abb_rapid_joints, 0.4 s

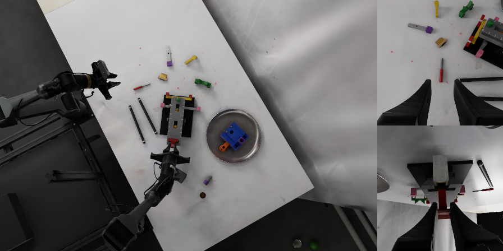R joints 21 90 -41 76 26 81, 306 -85 122, 41 59 -69, -81 58 1, 16. L joints -1 47 -33 -5 40 5, 230 275 206, 67 -5 -74, -8 -100 0, 29. Camera 310 -223 1442, 8 14 -99, 88 -48 0
T_ROB_R: MoveAbsJ [20.8,90.3,-40.7,75.7,25.7,81.3], vmax, fine, tool0;
T_ROB_R: g_MoveTo 15.6;
T_ROB_L: MoveAbsJ [-0.9,46.8,-33.0,-4.9,40.2,4.9], vmax, fine, tool0;
T_ROB_L: g_MoveTo 29.0;

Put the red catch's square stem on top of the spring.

T_ROB_R: MoveAbsJ [20.8,89.8,-40.9,74.3,25.6,82.2], vmax, fine, tool0;
T_ROB_R: g_MoveTo 0.6;
T_ROB_L: g_MoveTo 29.2;
